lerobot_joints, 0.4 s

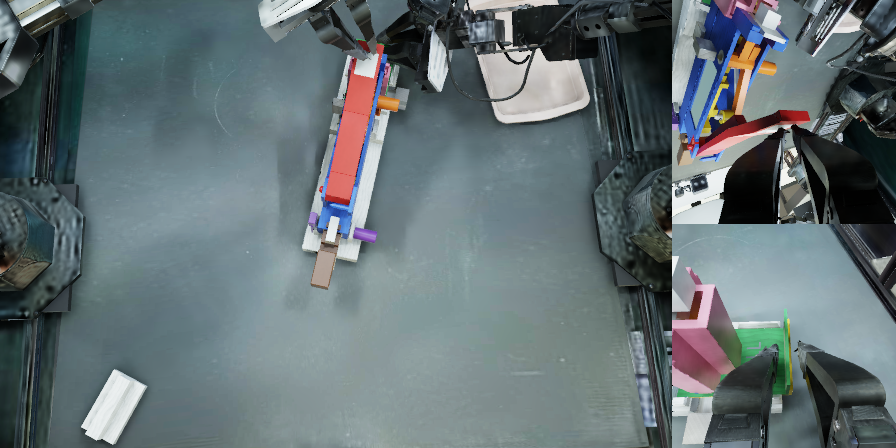R joints -47 17 39 -54 -35 33, 270 -70 57, 21 85 -49, 97 -25 -1, 11. L joints 30 21 -23 -28 74 -72, 170 -39 232, -24 -48 -84, 31 -86 40, 0. Camera -199 8 874, 24 0 -97, -4 -100 -1
{"right_j1.pos": -46.8, "right_j2.pos": 16.7, "right_j3.pos": 38.9, "right_j4.pos": -54.4, "right_j5.pos": -35.3, "right_j6.pos": 32.6, "right_grip.pos": 18, "left_j1.pos": 29.8, "left_j2.pos": 21.0, "left_j3.pos": -22.9, "left_j4.pos": -27.9, "left_j5.pos": 73.6, "left_j6.pos": -71.8, "left_grip.pos": 0}

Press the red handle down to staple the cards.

{"right_j1.pos": -46.8, "right_j2.pos": 16.7, "right_j3.pos": 38.9, "right_j4.pos": -54.4, "right_j5.pos": -35.3, "right_j6.pos": 32.6, "right_grip.pos": 16, "left_j1.pos": 30.2, "left_j2.pos": 22.7, "left_j3.pos": -22.0, "left_j4.pos": -27.3, "left_j5.pos": 73.3, "left_j6.pos": -71.7, "left_grip.pos": 0}
